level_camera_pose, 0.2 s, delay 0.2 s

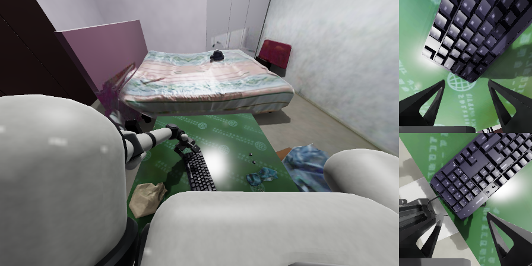R 116 644 109, -38 90 18, 41 -1 91, 88. L -94 649 470, 4 100 -3, -60 0 -80, 88. Base. Camera 695, -1 71 71, 100 1 0
R529661277462590518541499591088 L476662368504600497440500420088 B500500500

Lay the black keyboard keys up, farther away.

R530659278463591519541498591088 L476659369504600498440501420088
